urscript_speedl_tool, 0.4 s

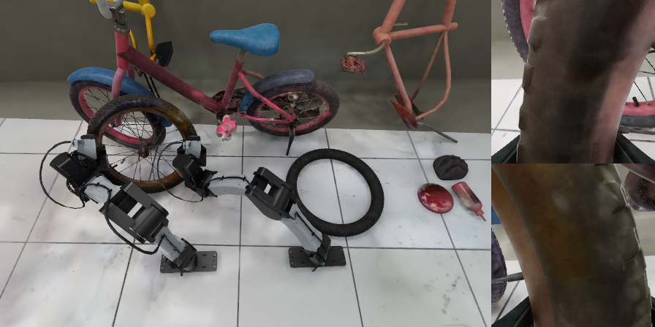R -211 806 591, -16 16 97, 98 16 14, 58. L -539 748 533, -23 29 93, 96 20 18, 49. Camera 980, 0 85 53, 100 0 0

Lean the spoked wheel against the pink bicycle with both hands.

speedl(in_tool([0.002, 0.003, -0.002, -0.01, 0.00, 0.00]), a=5) # right
rq_move(211) # right
speedl(in_tool([0.000, 0.000, -0.002, 0.00, 0.01, -0.01]), a=5) # left
rq_move(231) # left
